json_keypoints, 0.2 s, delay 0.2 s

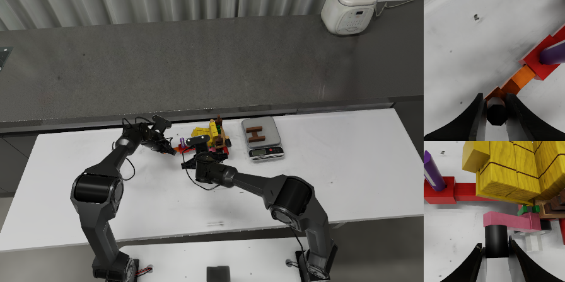R 362 31 90, 60 4 -80, 18 -98 9, 18. L 426 184 69, 31 -22 -93, -57 -82 0, 16. Camera -98 10 933, 53 -1 -85, -5 -100 -2
{"right": {"points": [289.2, 27.0, 185.4, 358.2, 50.1, 88.1, 365.2, 12.5, 91.7]}, "left": {"points": [388.9, 210.1, 180.4, 415.9, 169.4, 69.4, 436.3, 198.7, 69.3]}}

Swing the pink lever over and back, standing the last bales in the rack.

{"right": {"points": [290.9, 12.0, 200.5, 362.7, 24.2, 104.6, 366.2, 4.7, 106.8]}, "left": {"points": [389.0, 210.2, 180.4, 420.5, 176.0, 69.3, 431.9, 192.4, 69.3]}}
